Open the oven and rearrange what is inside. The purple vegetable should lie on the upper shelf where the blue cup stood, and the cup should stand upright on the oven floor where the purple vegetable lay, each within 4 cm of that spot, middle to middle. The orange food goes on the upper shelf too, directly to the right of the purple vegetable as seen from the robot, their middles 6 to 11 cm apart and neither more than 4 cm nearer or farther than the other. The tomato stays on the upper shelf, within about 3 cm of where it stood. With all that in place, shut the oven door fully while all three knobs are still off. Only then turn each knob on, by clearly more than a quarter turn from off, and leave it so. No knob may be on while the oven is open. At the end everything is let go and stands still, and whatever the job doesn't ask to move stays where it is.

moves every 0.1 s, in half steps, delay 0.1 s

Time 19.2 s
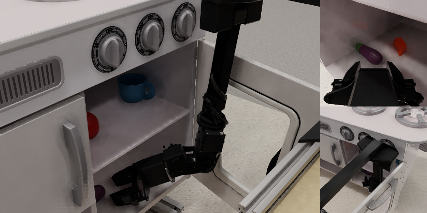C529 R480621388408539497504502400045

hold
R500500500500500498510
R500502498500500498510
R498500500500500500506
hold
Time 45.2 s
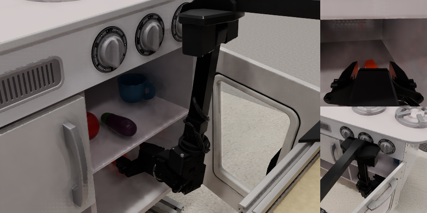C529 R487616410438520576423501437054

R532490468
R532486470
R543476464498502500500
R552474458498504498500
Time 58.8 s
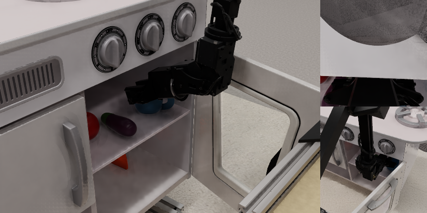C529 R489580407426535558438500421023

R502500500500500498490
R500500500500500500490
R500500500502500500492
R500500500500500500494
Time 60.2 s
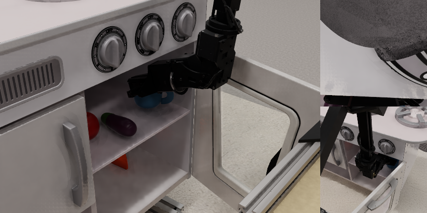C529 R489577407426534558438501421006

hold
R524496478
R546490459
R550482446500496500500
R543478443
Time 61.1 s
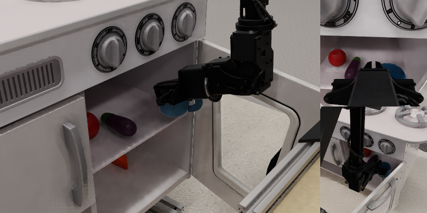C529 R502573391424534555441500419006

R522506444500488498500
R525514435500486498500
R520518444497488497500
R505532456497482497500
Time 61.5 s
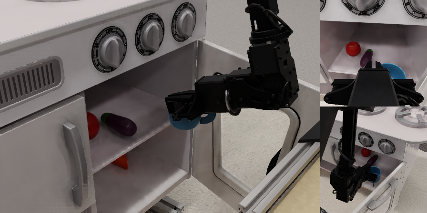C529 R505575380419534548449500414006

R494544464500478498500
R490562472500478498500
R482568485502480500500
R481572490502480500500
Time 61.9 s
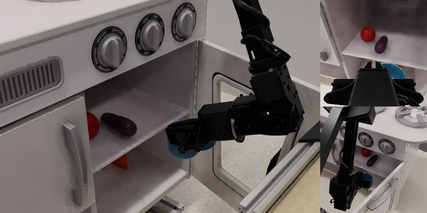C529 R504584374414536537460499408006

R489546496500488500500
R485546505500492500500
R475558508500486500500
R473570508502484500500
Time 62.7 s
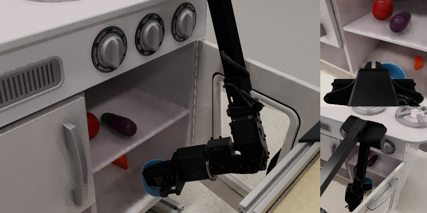C529 R493605376408535519480501402006

R450542523500488502500
R444536523500490502500
R458520515500494502500
R459510509
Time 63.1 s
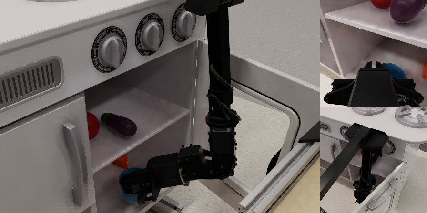C529 R484611381407534514485502401006

R454510504
R449508501
R471504498
R478508503
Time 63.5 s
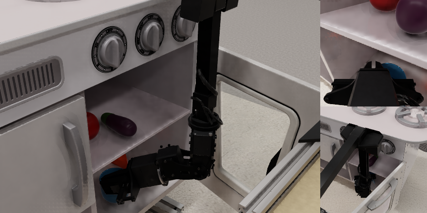C529 R475613381407533512488502401006

R479510505
R478510501
R480508500
R486508501
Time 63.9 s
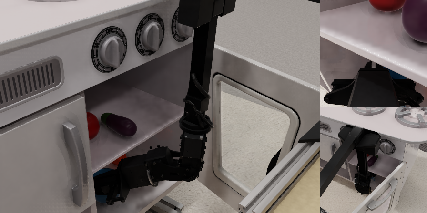C529 R472614382407534512488502401006

R490510500
R492512500
R492512500
R492510500
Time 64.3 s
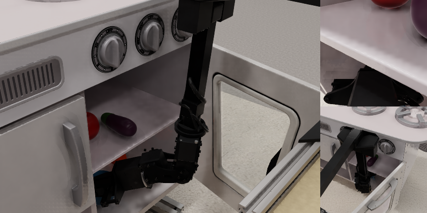C529 R470616383407534512488502401006

R494508499
R496506499
R498504500
R502504500
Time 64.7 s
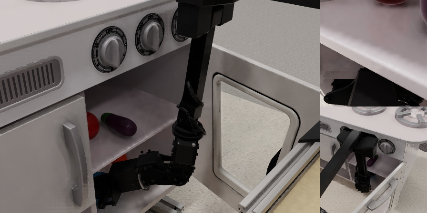C529 R469616383407533512488502401006

R502504498
R502504498
R502504500
hold
R502504498
R502504498
hold
R502500500500498500528
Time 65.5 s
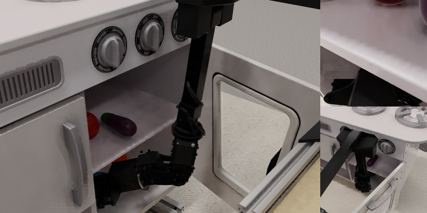C529 R469616383407533513487502401006

R502496502500498500528
R509482502500500498518
R509466504
R533464499
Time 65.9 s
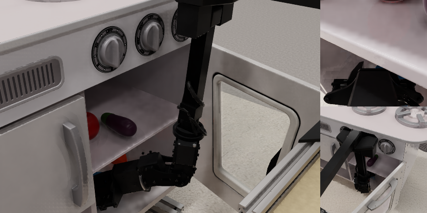C529 R471616381408536512487500401033

R551464499
R561476505503504503500
R559488509503508503500
R550498522503520505500
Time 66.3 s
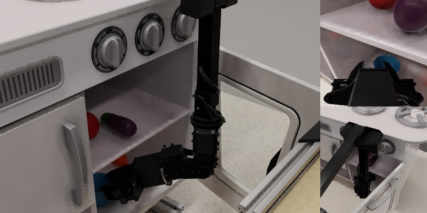C529 R481612382408535515484499401033

R543506536502530508500
R532510544504534507500
R526514545503534505500
R515514548505534505500
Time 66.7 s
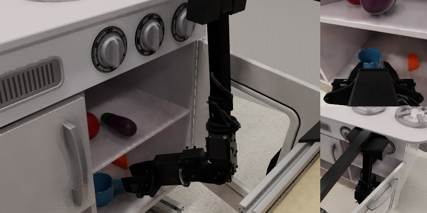C529 R488614388412532535463499407033

R506512554506534507500
R501514549506532507500
R497514542505528505500
R495512532503520503500
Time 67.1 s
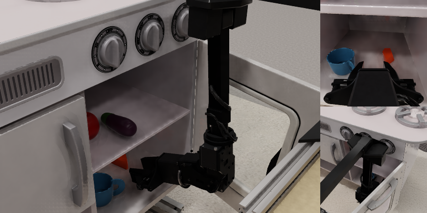C529 R491617400423527558440501420033

R491508524503514503500
R493508522503512503500
R496506519502510502500
R495504515500508502500
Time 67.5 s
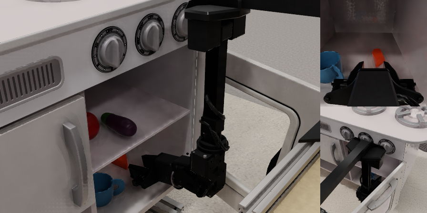C529 R490619404428525564434501425033

R497502513500508502500
R496502511502506502500
R496504511502506502500
R495502513502506502500
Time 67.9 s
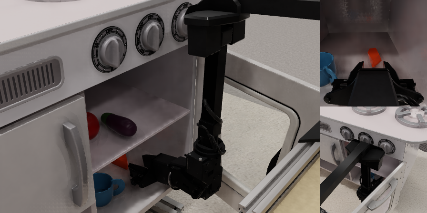C529 R490621407431525569429501429033

R496502509
R497498507
R497496503
R497494505
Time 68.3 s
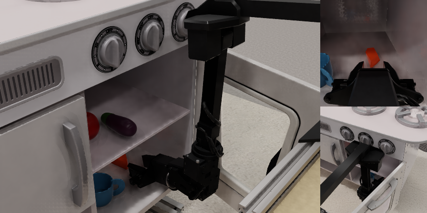C529 R489622407432524569429500430033

R499496504
R498496502
R498496502
R498496502
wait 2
R500498502500502500516
R500500500500502500516
R500500500500500500509
hold
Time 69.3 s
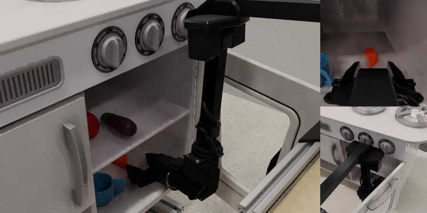C529 R490622408433524570428500431048

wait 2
R487506515500494500500
R476510532500492500500
R482504529
R491508526500498500500
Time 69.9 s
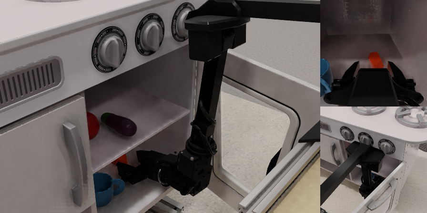C529 R485621412430523568430499428048

R487512523
R488506521
R491504516
R489504515
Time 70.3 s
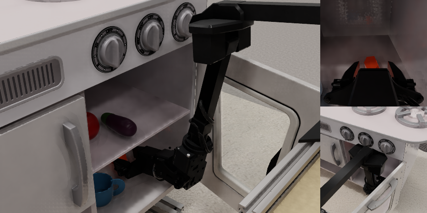C529 R482623415429524567431499428048

R488504513
R496502509
R497504507
R498506509
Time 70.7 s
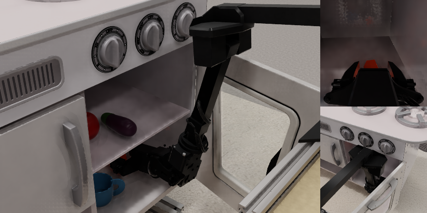C529 R480623417429524567431499428048

R494504510
R496504509
R494504510
R497504507
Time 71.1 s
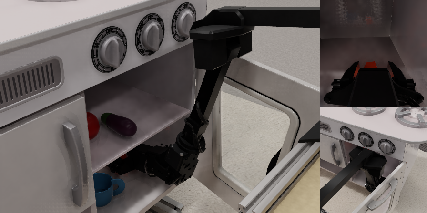C529 R479623418429524567431499428048

R501502506
R502504502
R504504501
R504502501
R502502502
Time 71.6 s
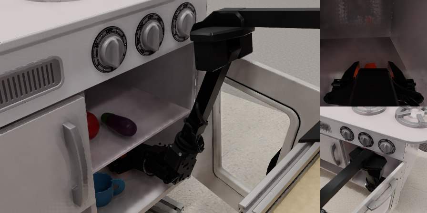C529 R478623419429524567431499428048

R502504500
hold
hold
hold
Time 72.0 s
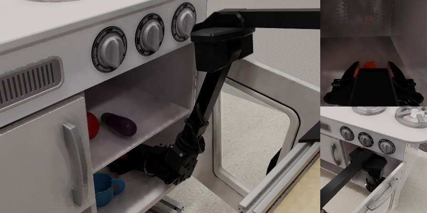C529 R478624419429524567431499427048

hold
R500500500500500500494
R500498502500500500494
R500500500500500500488
R500500500500500500488
R500498500500500500488
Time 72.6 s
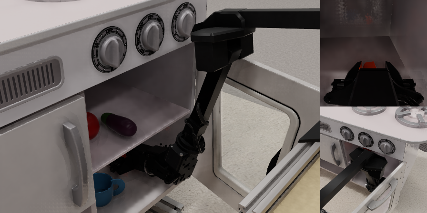C529 R478624419429524567431499427037

R502500500500500500488
R500500500500500500488
R500500498500500500488
R502504498498500500488
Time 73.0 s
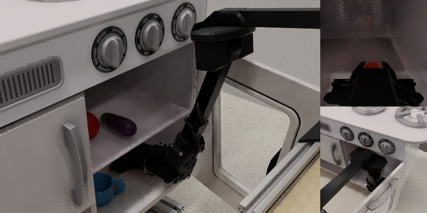C529 R478623419429523567431500427027

R502502498498500500488
R500502498500500500488
R502502498500500498488
R502502500498500498494
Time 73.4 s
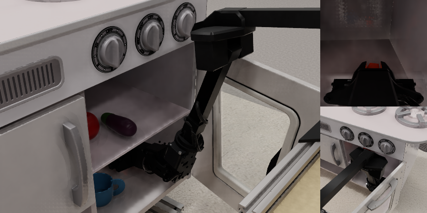C529 R478622420429522567431500427023

R502504498498500500494
R500486498500500500494
R498468502500500498504
R497474503
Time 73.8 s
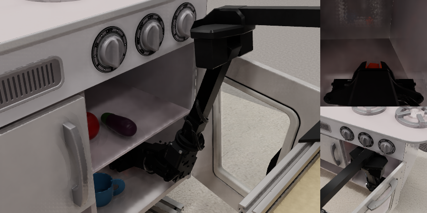C529 R479622419430525566431500427023

R495484505
R493486506
R495488507
R495488507
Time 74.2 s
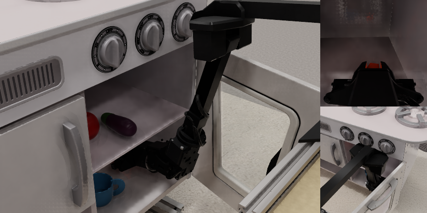C529 R479621419430526566431500427023

R497492505
R497494503
hold
hold
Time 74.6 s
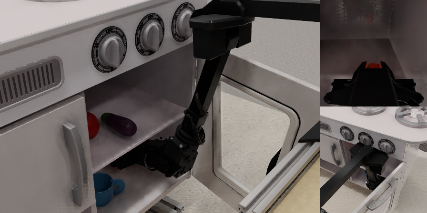C529 R479620419430525566431500427023

hold
hold
R520496479
R540492458500502500500
R552490450502508498500
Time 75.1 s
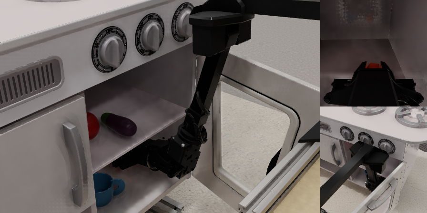C529 R481620417430525567431500427023

R557490453502512498500
R532494470500506500500
R529494465500506502500
R542486456503512503500
